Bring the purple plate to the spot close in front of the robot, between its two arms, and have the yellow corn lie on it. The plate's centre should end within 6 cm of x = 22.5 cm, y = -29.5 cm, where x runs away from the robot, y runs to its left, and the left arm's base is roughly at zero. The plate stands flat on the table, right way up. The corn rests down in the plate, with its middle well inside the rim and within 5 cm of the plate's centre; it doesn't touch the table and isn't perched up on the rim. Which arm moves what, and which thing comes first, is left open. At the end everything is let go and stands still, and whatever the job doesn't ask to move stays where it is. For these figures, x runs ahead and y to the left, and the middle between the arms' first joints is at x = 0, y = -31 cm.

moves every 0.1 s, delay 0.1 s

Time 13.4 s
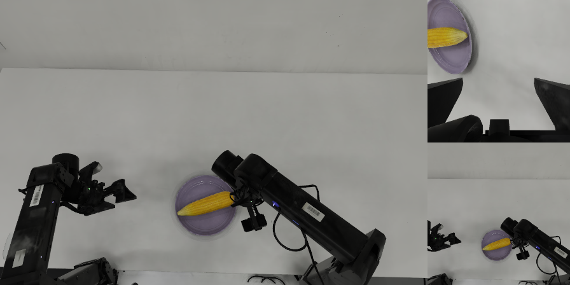C562 R524688299501600500469500595088 L436694304555583508418555486087

R506499497
hold
hold
hold
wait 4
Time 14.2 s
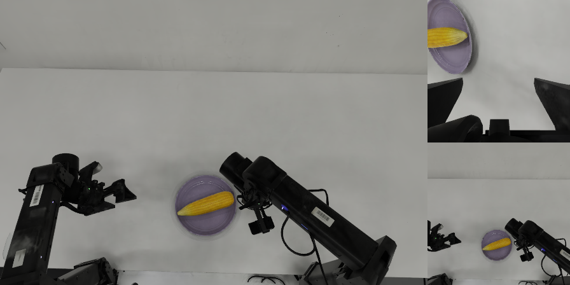C562 R525688298501600500468500595088 L436694304555583508418555486087

hold
hold
hold
hold
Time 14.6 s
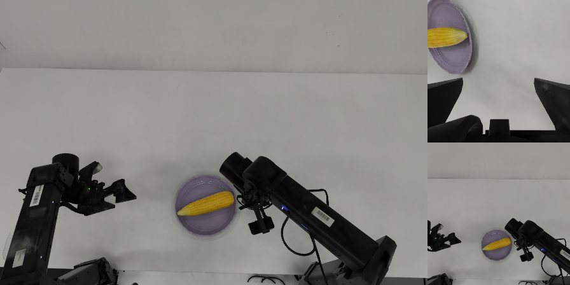C562 R525688298501600500468500595088 L436694304555583508418555486087

hold
hold
hold
hold
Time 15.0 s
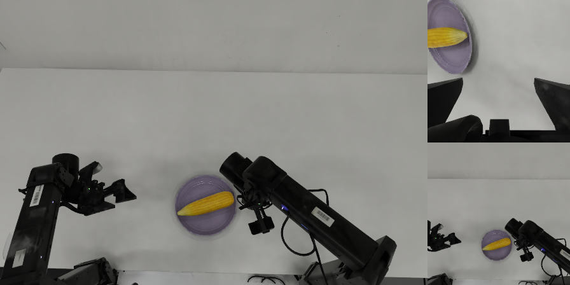C562 R525688298501600500468500595088 L436694304555583508418555486087

done
